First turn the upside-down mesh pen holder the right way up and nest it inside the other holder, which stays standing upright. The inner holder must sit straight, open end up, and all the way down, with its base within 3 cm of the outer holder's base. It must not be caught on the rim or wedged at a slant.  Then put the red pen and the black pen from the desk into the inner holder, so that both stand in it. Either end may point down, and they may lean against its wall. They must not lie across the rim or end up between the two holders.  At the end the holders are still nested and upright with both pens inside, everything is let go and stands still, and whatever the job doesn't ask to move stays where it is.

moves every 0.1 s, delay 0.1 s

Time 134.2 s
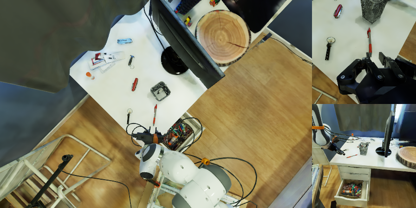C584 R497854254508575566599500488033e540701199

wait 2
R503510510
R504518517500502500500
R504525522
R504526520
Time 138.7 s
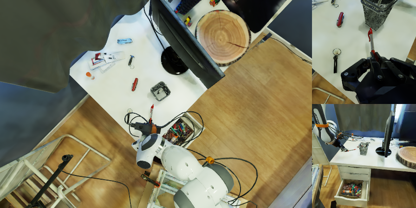C584 R493848265507578562598505482010e542700198

R516436502485512507490
R515435509485513509490
R516443512485512509490
R515460507489508506490
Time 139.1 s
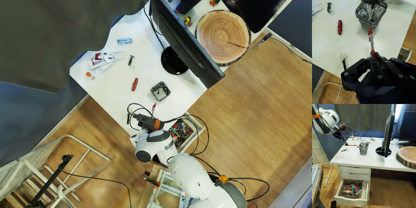C584 R494828268506588546593512464010e548691185

R515467506489508506490
R513480500491505504490
R513479506488507505490
R514477513486509507490
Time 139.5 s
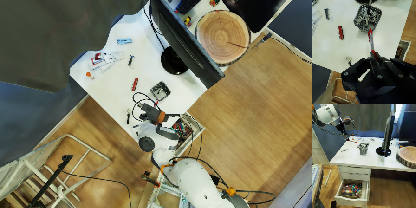C584 R496820272503593537588516454010e550688179

R515475521484511509490
R516474527482512509490
R514478529481512510490
R510483530480512511490
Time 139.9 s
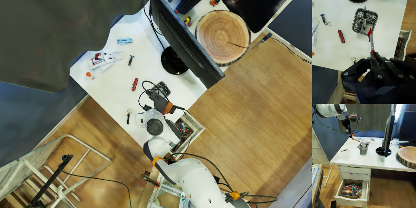C584 R500811281496597523577517439010e552688180

R506490531479512512490
R504496532478512514490
R502500532478511515490
R501502531478511515490
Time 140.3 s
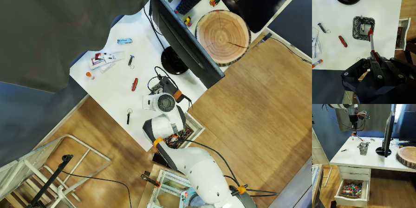C584 R503807289489599510566515426010e554690186

R498503523483507512490
R497503519484506511490
R496503515485505511490
R496501513486505510490
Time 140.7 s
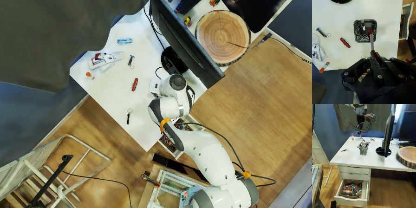C584 R505808298478598497556510417010e558696197

R497500510488504509490
R497500507489504508490
R497499505489504508490
R497499504489505508490
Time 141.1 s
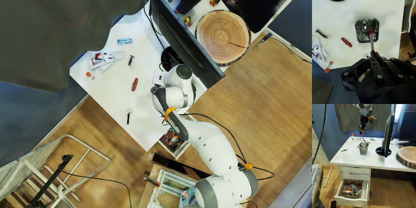C584 R505808302471595491550507414010e561701203

R498499504489505507490
R498499504490505507490
R498499503491503507490
R497498500492502506490
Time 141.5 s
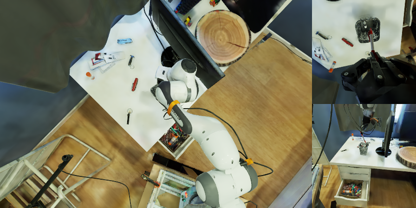C584 R506809305466593487544503410010e562704207

R497497497494500504490
R496497495495499503490
R496496493496499503490
R496496492496499503490
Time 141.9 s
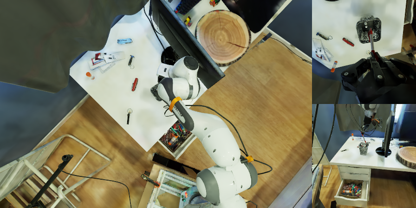C584 R506809307464592485543502410010e563706209

R496496492496499503490
R497497494497499502490
R498498496
R499499498
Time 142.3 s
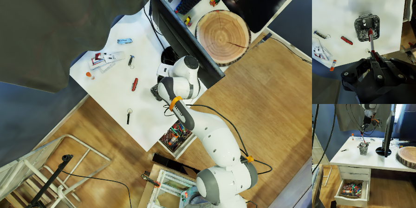C584 R505808305463591482543500410010e563706209

hold
hold
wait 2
R500515500499499501490
R501530501499499502490
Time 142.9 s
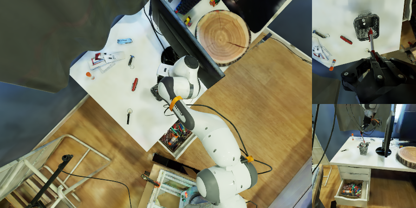C584 R505808305462591481543499410010e563707209

R501529501
R501537503
R500542505
R500533505
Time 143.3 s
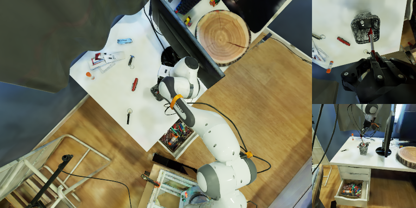C584 R505817304460589478544498410010e564710212

R501535504
R502533504
R503533504503500498490
R504526503503500497490
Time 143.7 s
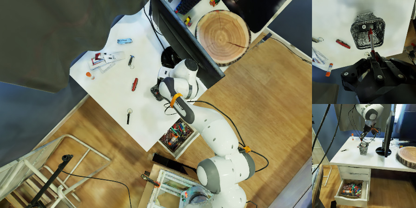C584 R504826304458588478543498410010e565714216

R505524503503499497490
R505521503503499496490
R505520503503499496490
R504518504503499496490
